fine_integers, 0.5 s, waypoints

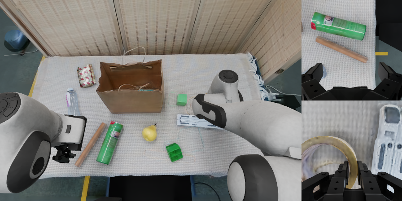R 579 -325 48, 0 -11 -99, -100 -6 0, 13. L 325 253 308, 0 1 -100, -100 -1 0, 85. Camera 233 -19 903, 40 2 -91, 5 -100 0
57917,-32460,4847,22314,-21001,1154,1315,32537,25286,30832,-22267,22046,160,8495

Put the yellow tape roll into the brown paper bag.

58179,-30776,11780,23139,-20126,1239,17,32537,25287,30833,-22266,22046,160,8493
